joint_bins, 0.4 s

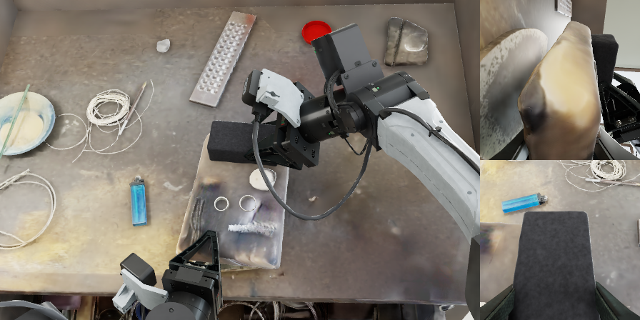R joints 28 144 129 -39 -44 -41, 477 75 106, 5 81 -58, 99 -9 -5, 48. L joints -40 105 15 75 -28 -98, 327 136 69, 95 -20 -23, 23 -4 97, 37. Camera 16 15 882, 48 9 -87, 5 -100 -8

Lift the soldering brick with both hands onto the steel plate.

128 140 141 123 124 130 11 131 128 128 123 132 124 79
